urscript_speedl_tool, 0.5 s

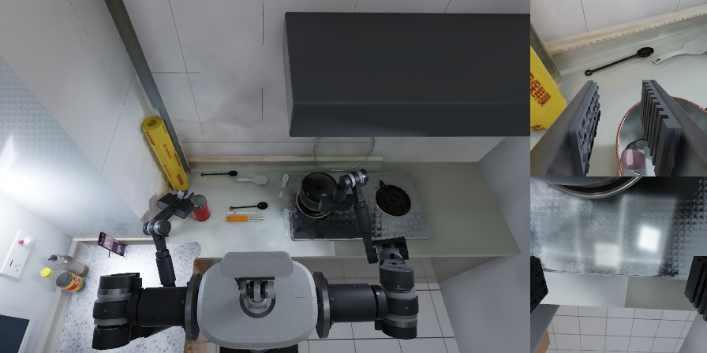R 343 1291 590, 3 100 -3, 100 -2 10, 80. L -346 1264 673, 36 47 81, 91 0 -41, 25. Camera 1444, 1 85 52, 100 -2 0

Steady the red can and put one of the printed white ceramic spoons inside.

speedl(in_tool([-0.084, -0.049, 0.017, -0.11, -0.16, -0.09]), a=5) # right
rq_move(0) # right
speedl(in_tool([0.000, 0.000, 0.000, 0.00, 0.00, 0.00]), a=5) # left
rq_move(176) # left
